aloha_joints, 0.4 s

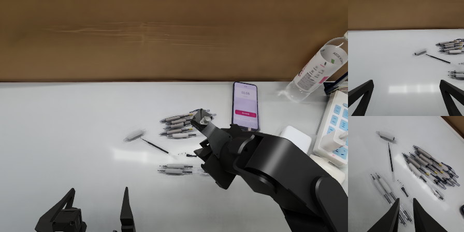R joints -31 -1 23 -77 -13 26 70, 522 17 84, 43 40 -81, 75 -66 7, 20. L joints -5 -5 1 105 5 -1 -32, 440 225 79, 93 -2 -37, -2 -100 -1, 99. Camera 384 106 485, 48 -7 -87, -5 -100 5
[-0.085, -0.082, 0.017, 1.827, 0.080, -0.018, -0.553, 0.99, -0.533, -0.022, 0.396, -1.343, -0.235, 0.450, 1.222, 0.20]

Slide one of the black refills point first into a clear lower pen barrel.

[-0.085, -0.082, 0.017, 1.827, 0.080, -0.018, -0.553, 0.99, -0.658, -0.062, 0.498, -1.149, -0.320, 0.483, 1.225, 0.19]
